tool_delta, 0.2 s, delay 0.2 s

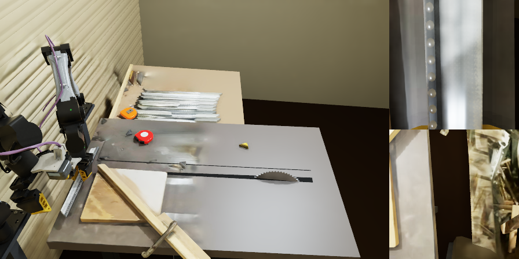R -336 652 553, 48 87 -6, -12 0 -99, 93. L -407 921 840, -1 94 -34, -100 2 9, 22. Camera 958, 0 64 77, 100 0 0

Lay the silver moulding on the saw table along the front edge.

R500500500 L483506522498495499478
